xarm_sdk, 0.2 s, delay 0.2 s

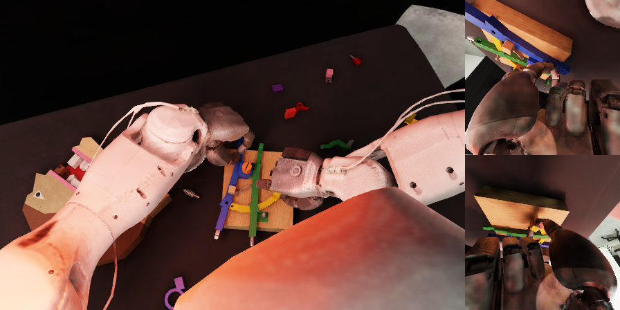R 343 -103 62, 11 4 -99, -87 -47 -12, 11, tips -47 -84 193, -46 -103 194, -28 -77 96, -8 -81 89, 9 -88 81. L 452 -63 61, -19 -18 -97, 66 -75 1, 0, tips -45 90 186, -45 96 188, -29 79 95, -10 81 92, 9 87 82. Camera 186 62 801, 34 -14 -93, -37 -93 0
right.set_servo_cartesian([342.6, -103.1, 61.7, -173.1, -1.1, -61.8])
right.set_gripper_position(98)
right.move_thumb(-47.0, -83.6, 192.6)
right.move_index(-46.3, -103.2, 194.4)
right.move_middle(-28.1, -76.7, 96.2)
right.move_ring(-8.0, -81.2, 89.4)
right.move_little(9.5, -88.5, 80.7)
left.set_servo_cartesian([451.6, -63.2, 60.8, 179.6, 15.1, 41.2])
left.set_gripper_position(0)
left.move_thumb(-44.8, 90.0, 186.2)
left.move_index(-45.4, 95.9, 187.7)
left.move_middle(-28.7, 78.7, 95.3)
left.move_ring(-9.7, 80.8, 91.6)
left.move_little(8.8, 87.5, 81.6)

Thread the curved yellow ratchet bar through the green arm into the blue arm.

right.set_servo_cartesian([340.3, -98.5, 61.7, -173.4, -1.5, -65.1])
right.set_gripper_position(0)
right.move_thumb(-47.1, -83.5, 192.7)
right.move_middle(-28.0, -76.6, 96.3)
left.set_servo_cartesian([450.8, -62.1, 59.1, 179.9, 14.9, 41.3])
left.move_index(-45.4, 95.8, 187.7)
